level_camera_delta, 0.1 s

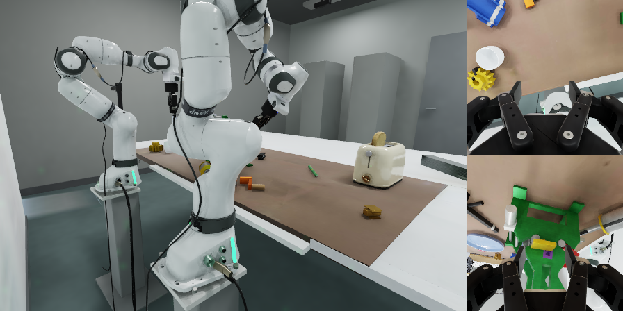R 95 128 1117, -49 77 41, -55 8 -83, 54. L -357 55 1420, -1 100 0, 41 0 -91, 67. Camera 327, 0 22 98, 100 0 0

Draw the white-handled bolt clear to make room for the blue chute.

R519520530500517509500 L500500500500500500501
